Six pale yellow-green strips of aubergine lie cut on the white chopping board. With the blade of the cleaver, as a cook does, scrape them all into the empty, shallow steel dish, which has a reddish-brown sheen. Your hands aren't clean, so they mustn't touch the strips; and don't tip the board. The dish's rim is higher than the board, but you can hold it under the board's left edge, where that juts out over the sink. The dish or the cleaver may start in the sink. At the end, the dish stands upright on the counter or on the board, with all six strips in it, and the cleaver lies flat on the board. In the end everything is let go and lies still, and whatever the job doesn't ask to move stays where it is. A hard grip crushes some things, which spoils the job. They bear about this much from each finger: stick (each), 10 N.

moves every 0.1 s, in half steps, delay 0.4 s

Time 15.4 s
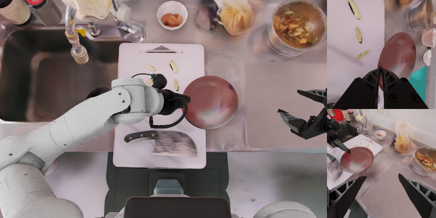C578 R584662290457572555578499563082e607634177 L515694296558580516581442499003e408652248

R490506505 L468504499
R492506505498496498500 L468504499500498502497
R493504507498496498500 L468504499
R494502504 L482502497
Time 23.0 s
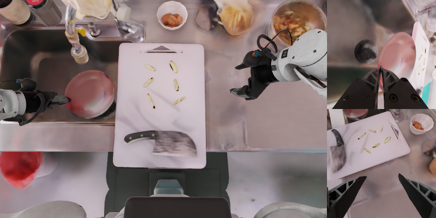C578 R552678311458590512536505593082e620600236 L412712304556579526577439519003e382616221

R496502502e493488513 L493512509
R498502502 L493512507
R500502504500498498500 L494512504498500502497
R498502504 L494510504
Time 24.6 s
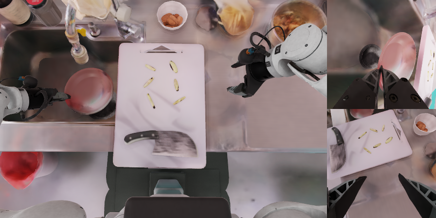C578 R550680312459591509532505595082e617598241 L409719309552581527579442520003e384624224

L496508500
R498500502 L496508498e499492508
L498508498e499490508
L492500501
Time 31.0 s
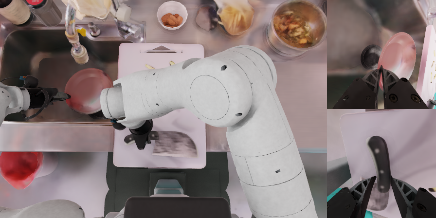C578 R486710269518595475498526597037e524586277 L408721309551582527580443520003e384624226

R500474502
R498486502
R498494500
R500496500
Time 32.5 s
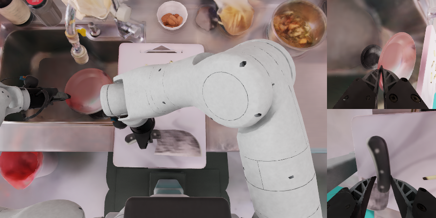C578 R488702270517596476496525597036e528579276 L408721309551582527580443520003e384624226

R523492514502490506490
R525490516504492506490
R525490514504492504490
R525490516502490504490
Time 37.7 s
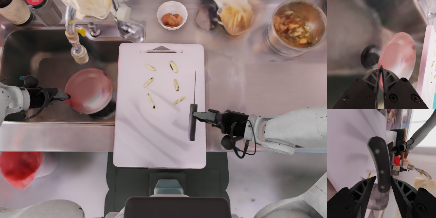C578 R521693286412538528462408504037e598591266 L408721309551582527580443520003e384624226

R498500494502496504490
R498502496e508510495
R498502496e508510495
R498502498
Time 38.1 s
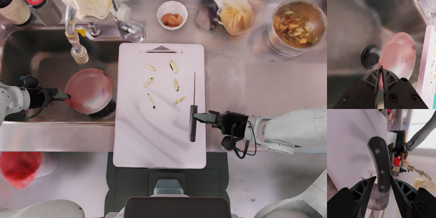C578 R522695285411537527463407502037e598593267 L408721309551582527580443520003e384624226

R498502498
R498502498
R498502496
R498504496
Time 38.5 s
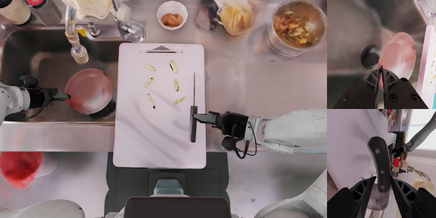C578 R522696285410536526463407501037e599595266 L408721309551582527580443520003e384624226

R500504496
R500506496
R500508496
R500508496
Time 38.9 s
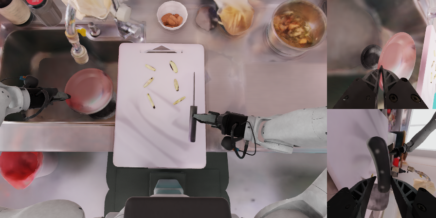C578 R522696285410535526464407500037e599596267 L408721309551582527580443520003e384624226

R502506496
R502504496
R502502496
R502502496
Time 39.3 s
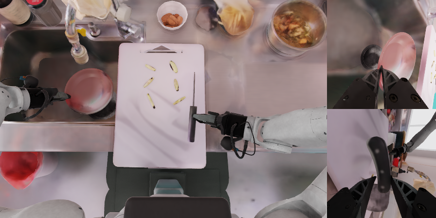C578 R521697285410535526464407500037e599597267 L408721309551582527580443520003e384624226

R502504496
R502504496
R502502496
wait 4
R500500498500498500490 L507502509
R500500496502496502490 L516502519
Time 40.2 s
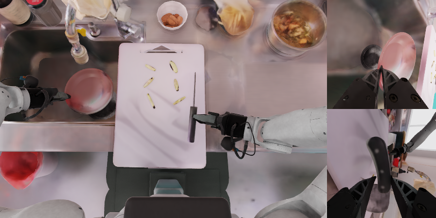C578 R522697285410535526464407500037e599598267 L408721309551582527580443520003e384624226

L515500517
R498498498 L517498517
R498496498502498500490 L518500519
R498496498 L526498524
R498496498502496502490 L522498524
R498496498 L524498518
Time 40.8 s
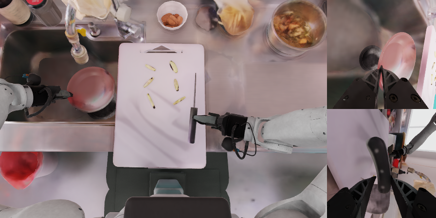C578 R522698284409534525464407499037e599598267 L409722312551582526580444520003e385626228

R498496502 L523498514
R496494502 L525496512e501494514
R496494502 L525496514e501492514
R498496502 L517496513
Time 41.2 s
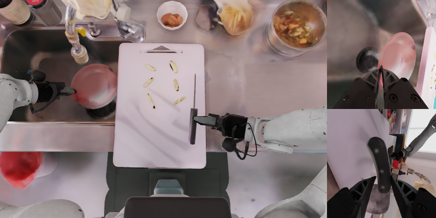C578 R522698283409535524464407499037e599598267 L413722315551582526580444520003e386628230

R498496502 L517496513
L521498506
L519498507
L517498507
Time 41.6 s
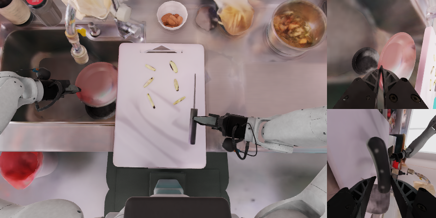C578 R522698283409534523464407498037e598598267 L417722317551582526580444521003e387628231

L515498507
L515498507
L515498507
L515496507e501492510
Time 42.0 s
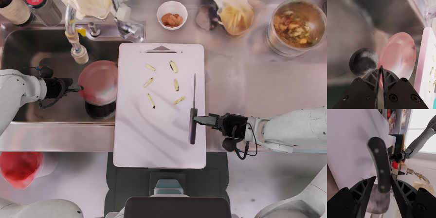C578 R522698283409534523465406498037e598598267 L419722318551582526580444521003e387628232

L513496507e499490510
L508494505
L506494505
L506498504
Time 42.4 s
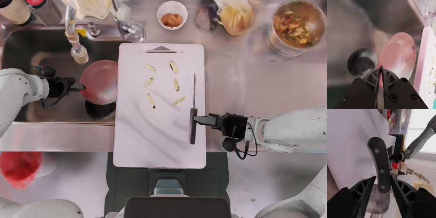C578 R522698283409534523465406498037e598598267 L421723319551582526580444521003e387629233

L508498503
L510498503
L510498505
L510500505
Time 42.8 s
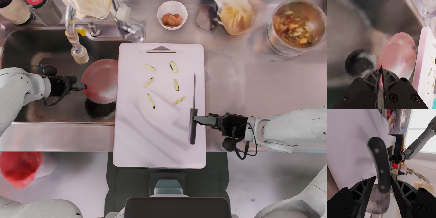C578 R522698283409534523465406498037e598598267 L422722320551582526580444520003e387628234

L510500503
L508498503
L510498503e501492508
L510498505e501490510
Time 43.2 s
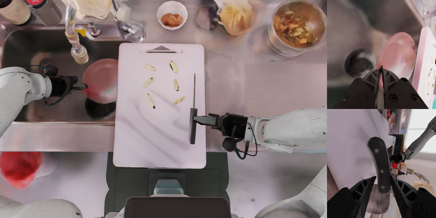C578 R522698283409534523465406498037e598598267 L423722320551582526580444520003e387628234

L508496505
L504494506
L504498502
L504498502
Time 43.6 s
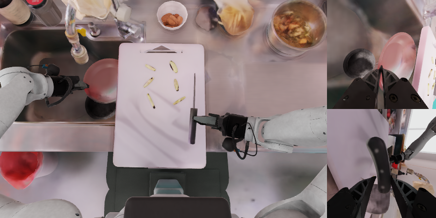C578 R522698283409534523465406498037e598598267 L424723320551582526580444521003e387627235

L504498502
L504498500
hold
hold
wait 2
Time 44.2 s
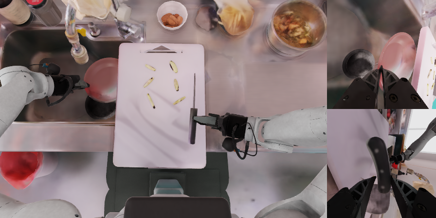C578 R522698283409534523465406498037e598598267 L425722321551582526580444520003e387627236

L498502500
R500502498498498500490 L498504502
R488502499 L496504500
R476502500
R470500498
R470500496
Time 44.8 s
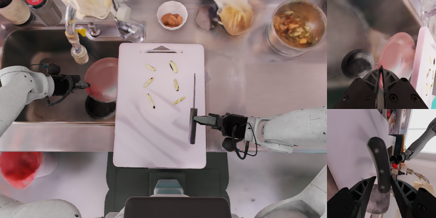C578 R522698283409534523465406498037e598598268 L425722321551582527580443520003e387627236

R470500496
R470502496
R470502496
R470502496
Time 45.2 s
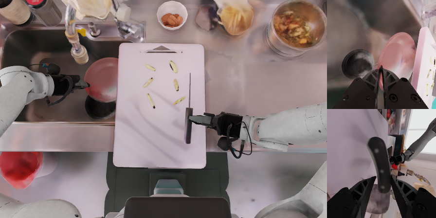C578 R517697284409534522465406498037e597598269 L425722321551582527580443520003e388627236

R470502496 Le501490510
R472502496e475500518 Le501490510
R472500496e473500518 L498494506
R469500494 L498496504
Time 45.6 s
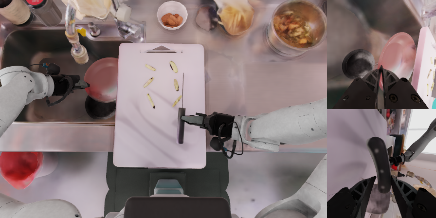C578 R511697284409534522465406498037e594599271 L425722321551582527580443520003e388627236

R470502496
R470502496
R472502496
R472502496e471500516
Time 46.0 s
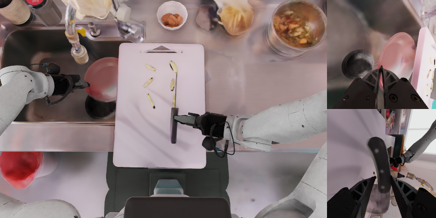C578 R505697284409534523465406498037e591600274 L425722321551582527580443520003e388626237

R470502498e467500519
R469500494
R472502496
R472502496
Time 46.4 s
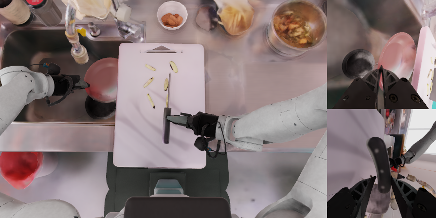C578 R499697284409534523465406498037e588601276 L425722321551582526580443520003e387626237

R470502496
R470500496500502498490e465502515 Le501492508
R470500496500504500490e461500515 Le501490508
R469500494
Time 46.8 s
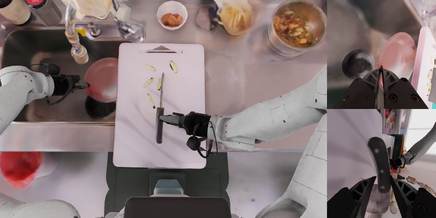C578 R494697284409534522465406498037e583602278 L425722321551582526580443520003e387625237

R472502496498502500490
R478502498 L502502498
R478502498498506500490 L500502498
R474504498498510498490e467508511
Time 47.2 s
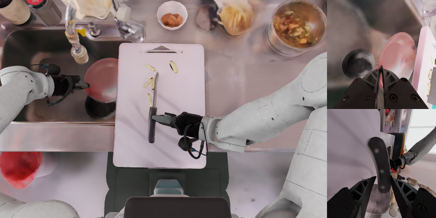C578 R487697284409534524465406498037e577602281 L425722321551582526580443520003e387624237

R469502494498510500490e459508513
R475500492500506500490
R478502496498508500490
R474502498498512500490
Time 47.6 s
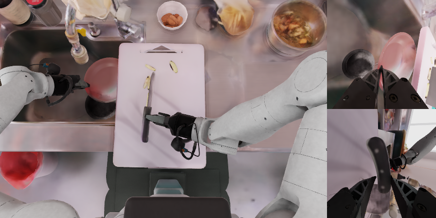C578 R482697285410534528464407500037e574604282 L425722321551582526580443520003e387624238

R474500496498510500490e466512507
R474500498e457498510
R472500502
R473500510500498500490
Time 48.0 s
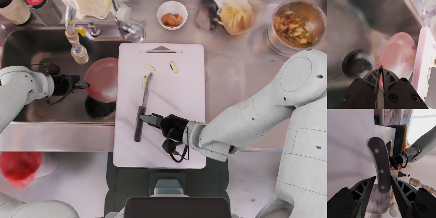C578 R478697285413534535464407502037e569606283 L425722321551582526580443520003e387624238

R480500506 Le501492508
R485500511500492500490e458480505 Le501490508
R483502517500486500490e448470504
R486500523504488500490
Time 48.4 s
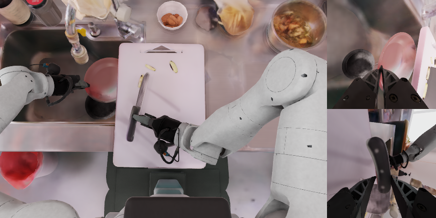C578 R472697286414535537464407504037e562607285 L425722321551582526580443520003e387624238

R486504521502490498490
R481504518500488498490
R482502520500488500490e460482499
R487504513502484500490e458484497
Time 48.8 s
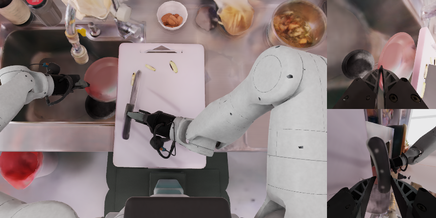C578 R468697288411534532465406502037e556603285 L425722321551582527580443520003e387623238

R491504507502482498490
R500504506502482498490
R506504504502482498490
R508504505500482498490
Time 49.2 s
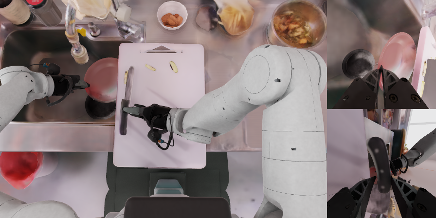C578 R464697291409534523465406499037e550601285 L425722321551582526580443520003e387623238

R506502505500482500490e472494496
R508502505502482500490e470496496
R510504503502482498490
R508502505502484498490
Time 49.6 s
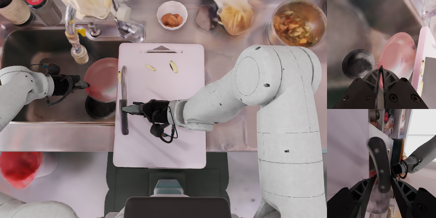C578 R464698291407534510465407494037e546599285 L425722321551582526580443520003e387623238

R506502505502482500490
R508502505500482500490
R509504507500482498490 Le501492508
R502504504500486500490 L501500488e498488500
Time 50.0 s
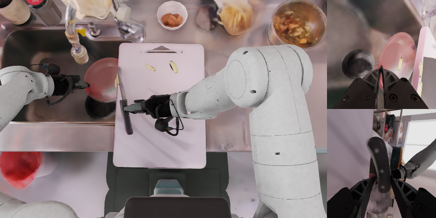C578 R465698291406534498466406489037e542598284 L425722321551582526580443520003e387623239

R498502504502490500490 L500498478
R498504500500494498490 L500500478
R496502502 L500504476
R496502502 L500504470
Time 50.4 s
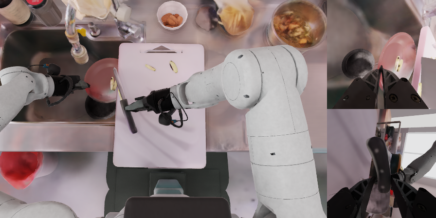C578 R466697291407534485468406485037e541599284 L425722321551582527580443520003e387622239

R494502500 L499504464
R494500500 L499504464
R494500500 L499504466
R484502499 L500504470
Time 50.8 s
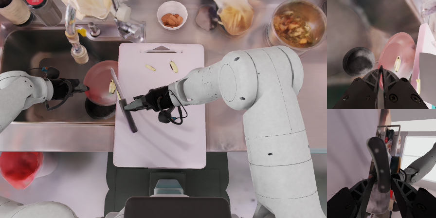C578 R465698291408534481469407483037e540600284 L425722317551581527580443520003e386620236

R474502498 L500504476
R470500498 L502504478
R476500500 L503504482
R476500498e502506502 L503502488
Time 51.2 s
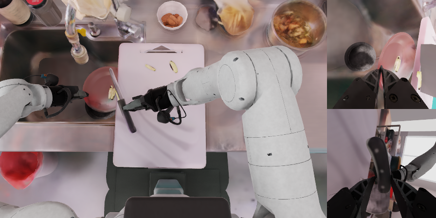C578 R464698291408534481468407483037e539600284 L424722311551582527580443520003e384618232

R474502498e502508502 L502502494
R470500498 L502502496
R470500498 L502502496
R470500496 L502504496
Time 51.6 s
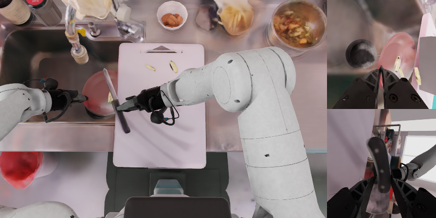C578 R459698290408535481468407483037e537600284 L424722308551582527580443520003e384617230

R488490499500504500490
R504480500500506500490
R512476499500508500490
R512474501500508500490
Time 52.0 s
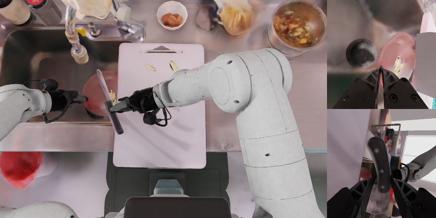C578 R453697289408535481468407483037e536601283 L424722307551582527580444520003e384617230

R514474499498508500490
R514474501500508500490
R512474499500508498490
R510474499500508498490
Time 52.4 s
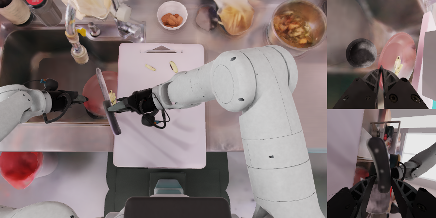C578 R453693289407534485468407484037e537597283 L424722307551582527580444520003e384617230

R508484499e516486499
R508488501498504500490e516488499
R508484501498506500490
R508480499
